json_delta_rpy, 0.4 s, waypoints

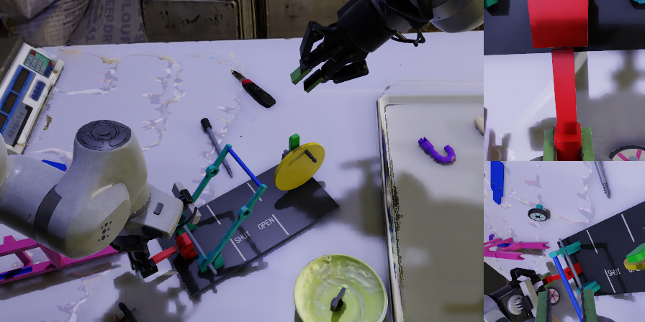R 621 17 279, -9 70 -71, 6 -70 -71, 23. L 371 306 54, -6 10 -99, -80 -60 -1, 18. Camera -8 13 846, 62 13 -78, 9 -99 -9

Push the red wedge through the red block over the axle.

{"right": {"position": {"x": 0.3, "y": -0.1, "z": 0.0}}, "left": {"position": {"x": 2.6, "y": -2.9, "z": -1.3}, "rotation": {"roll": -0.7, "pitch": 0.3, "yaw": 0.1}, "grip": 0.00}}
